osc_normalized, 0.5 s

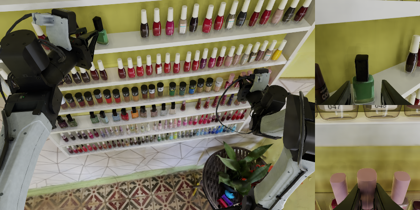R 459 -375 82, 100 3 -9, 3 -100 1, 16. L 441 149 357, 86 -51 -1, -51 -86 0, 33. Camera -28 40 677, 57 -9 -82, -15 -99 0

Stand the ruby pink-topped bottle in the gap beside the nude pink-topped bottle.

[0.076, -0.002, -0.054, -0.015, 0.006, 0.011, 0.79, 0.113, -0.065, 0.002, 0.000, 0.000, 0.000, 0.36]
